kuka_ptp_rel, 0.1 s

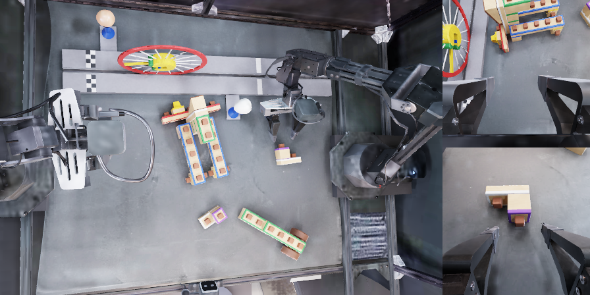R joints -45 28 23 32 90 -158, 85 -218 36, -84 -10 -53, -12 99 0, 50. L joints 14 -48 44 0 58 9, 58 239 248, 13 -57 -81, -99 -10 -9, 49. Camera -4 197 870, 7 -27 -96, -2 -96 27

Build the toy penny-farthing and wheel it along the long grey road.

R: GRIP(49.9)
L: GRIP(49.6)
